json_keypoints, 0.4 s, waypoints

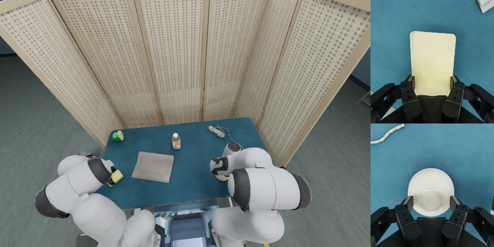R 348 -317 72, 0 -1 -100, -100 1 0, 67. L 377 532 24, 0 0 -100, -74 -68 0, 57. Camera -50 -19 1123, 64 -4 -77, -10 -100 -3
{"right": {"points": [347.7, -316.1, 191.9, 391.2, -317.0, 71.9, 303.9, -316.4, 71.9]}, "left": {"points": [376.1, 532.1, 144.5, 348.5, 506.1, 24.3, 404.8, 557.8, 24.6]}}

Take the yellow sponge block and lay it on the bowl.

{"right": {"points": [351.3, -317.8, 227.6, 403.1, -310.4, 107.6, 298.2, -310.0, 108.2]}, "left": {"points": [375.7, 531.3, 157.6, 362.8, 519.1, 37.5, 389.9, 543.6, 37.7]}}
